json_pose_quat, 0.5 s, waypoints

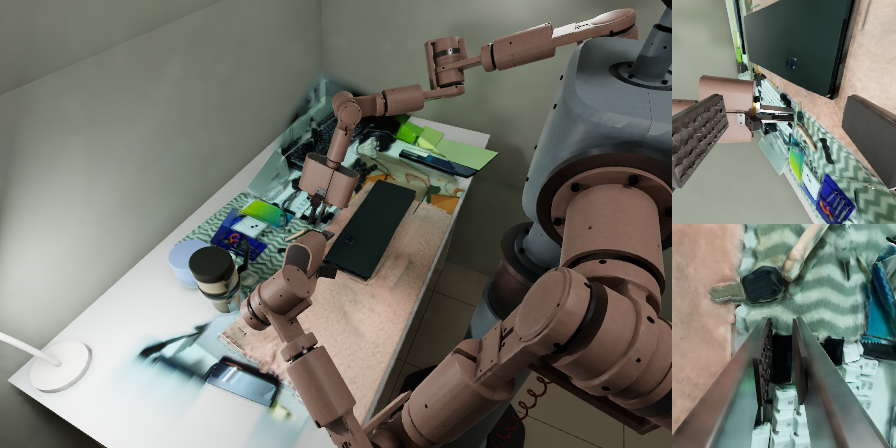R 570 -66 13, 18 30 -94, 98 -1 19, 13. L 447 111 117, 10 -87 -47, 3 48 -88, 82. Camera 137 677 822, 32 -65 -69, -90 -44 0
{"right": {"position": [0.570, -0.066, 0.013], "rotation": [0.042, -0.688, -0.704, -0.173], "gripper": 0.013}, "left": {"position": [0.447, 0.111, 0.117], "rotation": [0.052, -0.015, 0.858, -0.511], "gripper": 0.082}}

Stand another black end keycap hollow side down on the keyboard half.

{"right": {"position": [0.562, -0.066, 0.031], "rotation": [0.041, -0.688, -0.703, -0.174], "gripper": 0.009}}
